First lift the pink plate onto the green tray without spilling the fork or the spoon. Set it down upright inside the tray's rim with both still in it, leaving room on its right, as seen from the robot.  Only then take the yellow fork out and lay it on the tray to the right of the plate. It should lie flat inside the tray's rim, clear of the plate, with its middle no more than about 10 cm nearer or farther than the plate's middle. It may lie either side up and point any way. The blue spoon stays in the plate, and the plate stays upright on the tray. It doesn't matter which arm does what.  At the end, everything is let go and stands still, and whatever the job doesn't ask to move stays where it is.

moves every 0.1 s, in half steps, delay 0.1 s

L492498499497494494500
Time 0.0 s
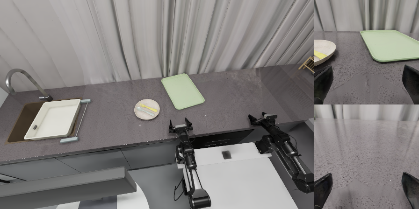C552 R680725403485527595599497516100 L535717385484513598599500516100

L484494500493488487500
L472488501487478474491
L462476502482470464491
L453468503483462452488
L447468504482458446491
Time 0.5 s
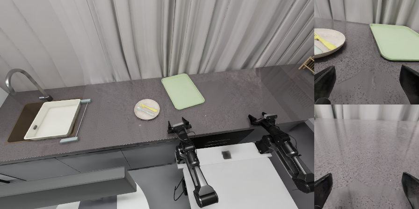C552 R680725403485527595599497516100 L530717385474525593595490529090

L445470506484454442488
L445474506486454440492
L445478508490454441489
L445480508495452439492
L443484510499452439488
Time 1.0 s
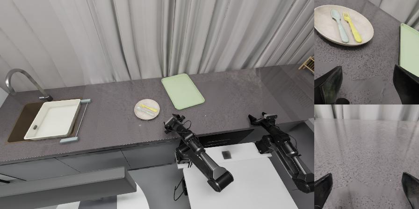C552 R680725403485527595599497516100 L517713385459549577571464561071

L443486510501452440491
L441490510503452438489
L439492509507452438492
L435496507511452439489
L433498507513452441492
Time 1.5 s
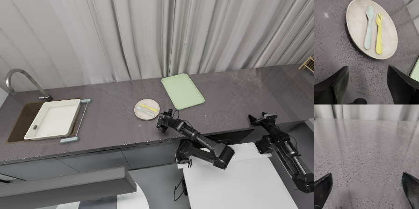C552 R680725403485527595599497516100 L501713385458569559520444580050

L437500505514456445490
L441498504516460449493
L459500504515470459495
L477492506515480469500
L497490508512490479500
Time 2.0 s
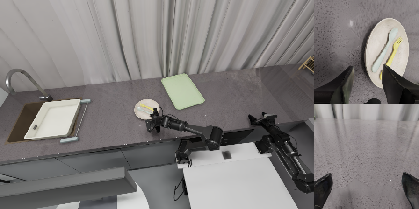C552 R680725403485527595599497516100 L488716384463577552483440578039

L509488509509496487500
L515486510507500491500
L517486510507502491500
L517486510507502493500
L517486510507502493500
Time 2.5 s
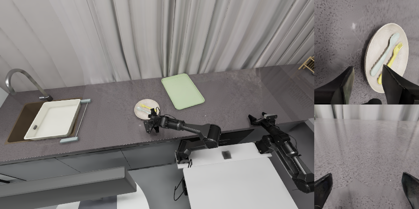C552 R680725403485527595599497516100 L486716384464578551477439576039

L517486510507502493500
L517486510507502493500
L517486510507502493500
L517486510507502493500
L517486510507502493500
L517486510507502493500
L513488507507502495500
L510492505
L506492503
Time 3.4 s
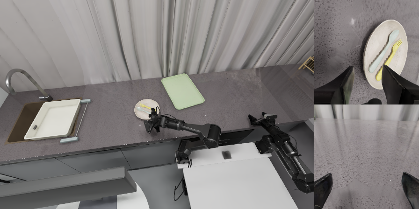C552 R680725403485527595599497516100 L487715385467578553475439575039

L504494502
L504494502
L504494500
L504494500
L504494502
L504494502
L504494502
L504494502
L504494502
L504494502
L501510512498504496500
L496528520495508489500
L487548531490510483500
L484562538486514478500
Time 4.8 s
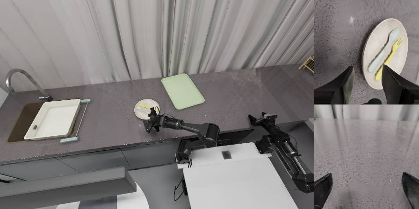C552 R680725403485527595599497516100 L487717387470579553474440576039

L488560537488512481493
L491552529490512485493
L493542523491510487491
L496534522493510489494
L500522514495506493500
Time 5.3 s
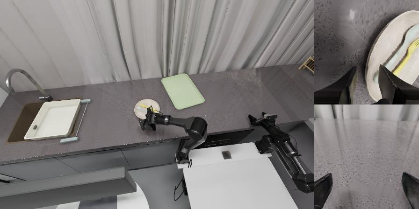C552 R680725403485527595599497516100 L483728393484586548472449581028

L505512509496504496500
L506504503498504498473
L506502501498502500473
L506504499498502500488
L506502499
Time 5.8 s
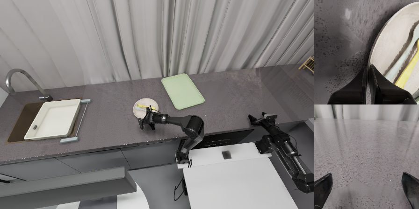C552 R680725403485527595599497516100 L483730394487587548473451583003

L506502499
L506502499
L510484501
L512468503
L521438514500504498498
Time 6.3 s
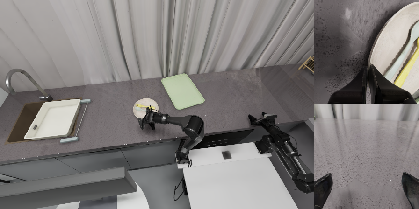C552 R680725403485527595599497516100 L483729395487587547472451583003

L530410523500506500498
L557414550502516502498
L581432571502526502498
L601460590504534502498
L606474598504538504498
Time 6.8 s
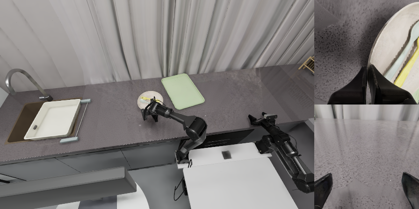C552 R680725403485527595599497516100 L492717405493587548481451585003

L607482602506538505498
L603486606506538505498
L599486609508536505498
L598484611509538507498
L596482611509536507498
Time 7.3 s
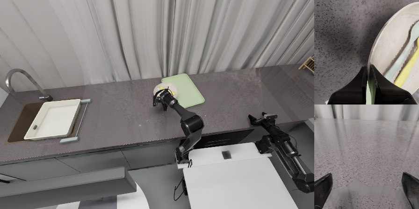C552 R680725403485527595599497516100 L516715427508587549507451587003

L597480609509536507498
L584490596511532507498
L574498581511528505498
L544506553510518505498
L524508535511510505498
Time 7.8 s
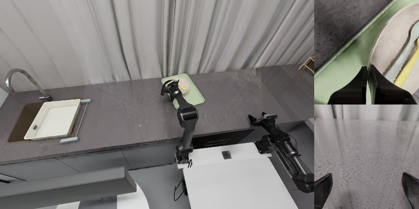C552 R680725403485527595599497516100 L534719447518587546528451582003

L508492519512504503498
L503478512512502503498
L501474506510502503498
L502472504510500503498
L502472504512500503498
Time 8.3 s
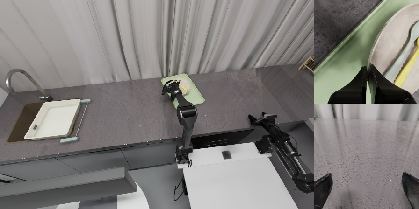C552 R680725403485527595599497516100 L536723449519587546531450581003

L502470504512500503498
L500470504510500503498
L502470502510502503498
L502470502510502503498
L502470502510502503498
L502470502510500503498
L502470502510500503498
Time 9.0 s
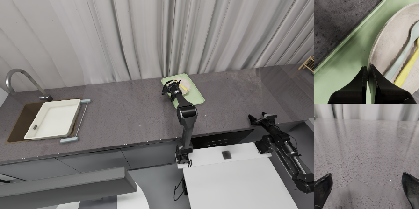C552 R680725403485527595599497516100 L536723450519587546531450581003

L502472502510500503498
L500472502510500503498
L500472502510500503498
L500472502510500503498
L500472502510500503498
L500472502508500503498
L500472502508500503498
L500472502508500501498
L500472502510500501498
L500472500510500503498
L500472500508500503498
L500472502508500503498
L500472502508500503498
L500486500506502503498
L500500500502504502498
L500508500500504504498
L500514498
L500506498
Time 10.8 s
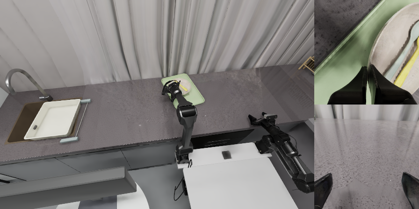C552 R680725403485527595599497516100 L536725450520587544533451581003

hold
L500488502504502502520
L500486502504502502520
L500488502504502502513
L500488500
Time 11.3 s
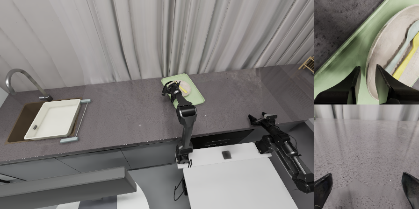C552 R680725403485527595599497516100 L536726450519588544534452581021

L500490500
L500490500
L500490500
L495468487
L491448475
L500430478502508514506
L510422485503514528506
L529446515503522551509
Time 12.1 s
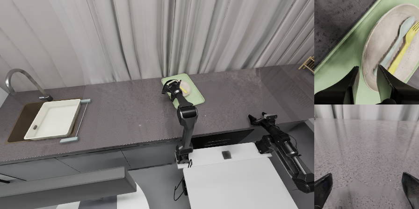C552 R680725403485527595599497516100 L537720448518587545538452579026

L548470539503530567507
L556486558502532577509
L553498566501532581507
L543496563504530577508
L532488560506528571505
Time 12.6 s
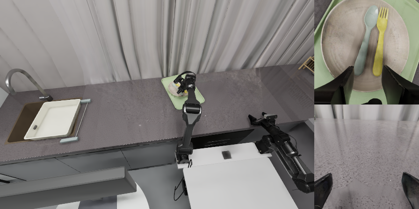C552 R680725403485527595599497516100 L551715459491589546573475564040

L515482546508520557500
L500476532507512545500
L486472517507506531500
L475470507506500523500
L472468503506498517500
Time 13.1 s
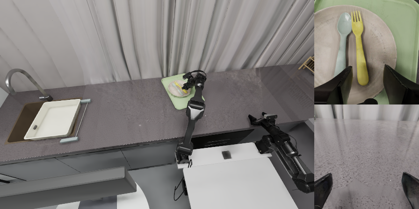C552 R680725403485527595599497516100 L559717467476584549585495552043

L472468501506498517500
L472468501506498515500
L472470501506498515500
L474470501506498515500
L474470501506498515500
L472470501506498515500
L472468499506500515500
L472468499506498515500
L472468501506498515500
L472468499506498515500
L472468499506498515500
L472470501506498515500
L474470499506498515500
L474468499506498515500
L472468499506498515500
L472470499507498513500
L472470501507498513500
L472470501506498515500
L472470501506498515500
L472468501507498513500
L472468501507498513500
L472468501506498515500
L465484510504496515500
L457498521504494515500
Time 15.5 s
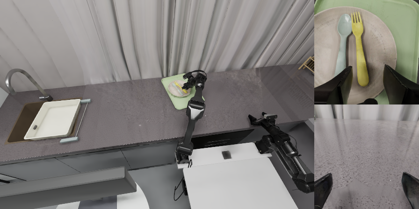C552 R680725403485527595599497516100 L559717468475584549585496552043

L448516533502492514493
L441526542500490514493
L439520542502488514495
L444512534504490515500
L451500525505492513500
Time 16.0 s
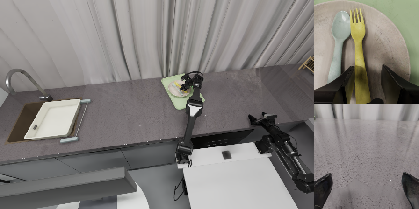C552 R680725403485527595599497516100 L555730474471585543583500556036

L455492521505492513500
L460478516507494513500
L463476506507496513500
L464476500505496513464
L464476500505496513464
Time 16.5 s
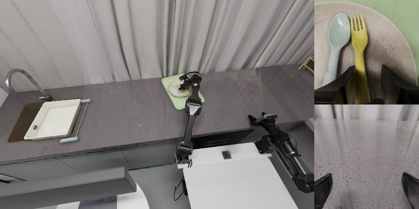C552 R680725403485527595599497516100 L554731477471585544582499557020

L466476498505496513480
L468476499505496513486
L468476499505496513486
L468476499505496513486
L468456499506496515490
L468438499508496517490
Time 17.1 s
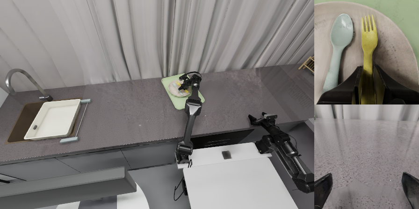C552 R680725403485527595599497516100 L553731477470585544582499557015

L481410494512502517490
L495382491516506516490
L533392475517522514490
L573412460515538510490
L598442448511550507490
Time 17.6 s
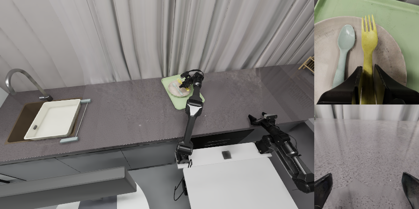C552 R680725403485527595599497516100 L558721473471582549586500550015

L610462450510554505490
L606472453510552503490
L599474457510550503490
L568482471508536503490
L540492484504524502490
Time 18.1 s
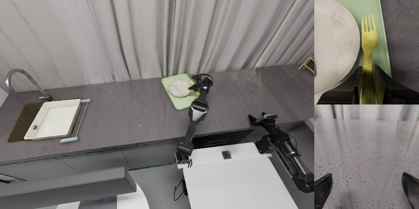C552 R680725403485527595599497516100 L581721463491583556598498519015

L514488498504512502490
L502480502506508503490
L497478506508506503490
L495476506508504503490
L493476507508502505490
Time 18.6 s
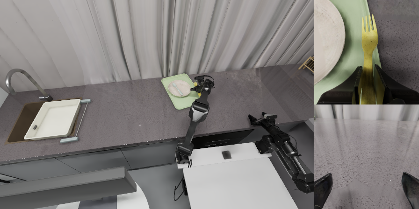C552 R680725403485527595599497516100 L583722462494584554599498514015

L491476507508502505490
L491476505508502503490
L493476507508502505490
L493476507508502505490
L491476507508502505490
L491476507508502505490
L491476507508502505490
L491476507508502505490
L493476507508502505490
L493476505508502503490
L493478505508502503490
L496480504506502503490
L496482504506502503490
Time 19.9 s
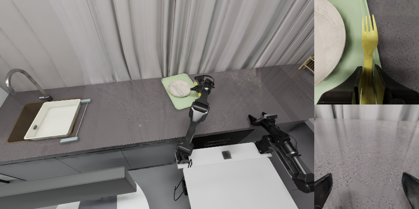C552 R680725403485527595599497516100 L583722462494583555599498514015

L496484504506502503490
L496484504506502503490
L496484504
L496484504
L496484504
L498488504
L498494502
L500496502
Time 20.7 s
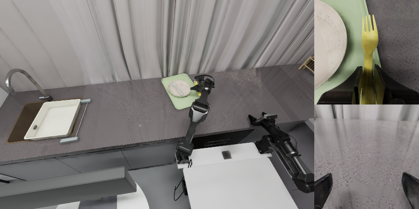C552 R680725403485527595599497516100 L582720462493582557599499513015

hold
L494502499
L490510497498500502490
L488530497494498503490
L488548497489498505490
L490556499487496505490
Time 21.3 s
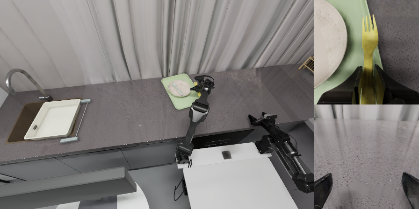C552 R680725403485527595599497516100 L582722461493583556599500513015

L492564501487496505490
L494556499489496505490
L494546499490496503490
L494530499494496501490
L494518499
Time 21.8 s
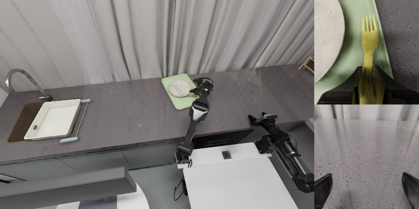C552 R680725403485527595599497516100 L582730461491586551599503513015

L494512499498496500514
L494512499498496500511
L494512499498496500507
L494510499
L494510499
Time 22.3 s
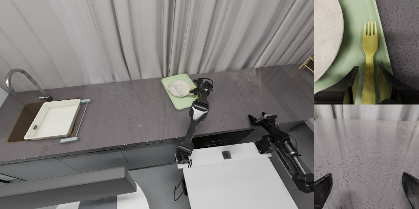C552 R680725403485527595599497516100 L582731461491586550599503513025

L494510499
L495492487
L497472475502496500500
L496442461506498499510
L497416453508498497510
L492402461508498497540
L483402470508498499540
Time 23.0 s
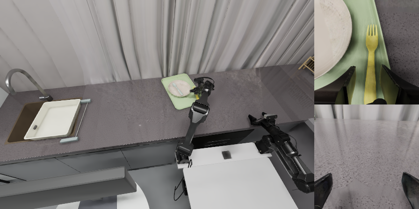C552 R680725403485527595599497516100 L581721457492584554599501515041

L480422482506498501540
L485440488504500500532
L491468493500500500518
L496488496498500500506
hold
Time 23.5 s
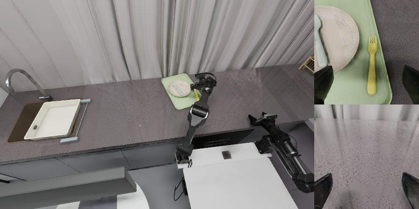C552 R680725403485527595599497516100 L579707454492581558599499515099

hold
hold
hold
hold
hold
hold
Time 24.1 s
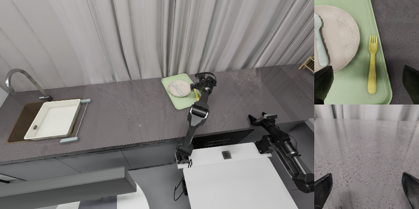C552 R680725403485527595599497516100 L578706454492581558599499515099

hold
hold
hold
hold
hold
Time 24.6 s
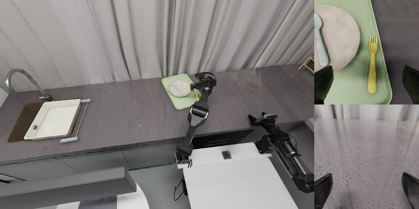C552 R680725403485527595599497516100 L578706454492581558599499515099

hold
hold
hold
hold
hold
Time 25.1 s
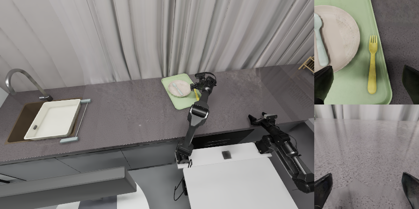C552 R680725403485527595599497516100 L578706454492581558599499515099

done
